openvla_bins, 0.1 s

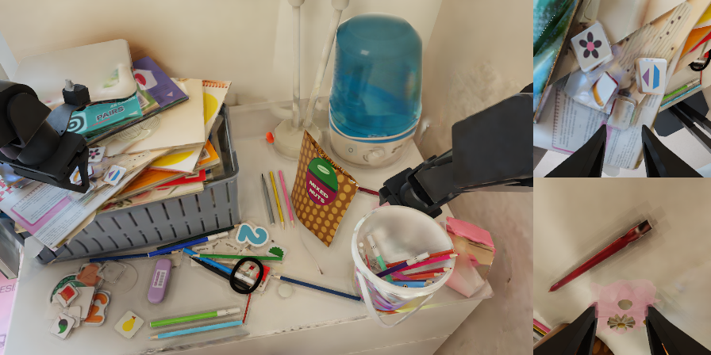R 248 70 894, -22 39 89, 52 82 -23, 44. L -283 8 656, 13 53 84, 93 23 -28, 34. Camera 765, 0 -63 -78

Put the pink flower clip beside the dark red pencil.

128 127 128 128 128 128 99 128 127 128 129 128 127 87
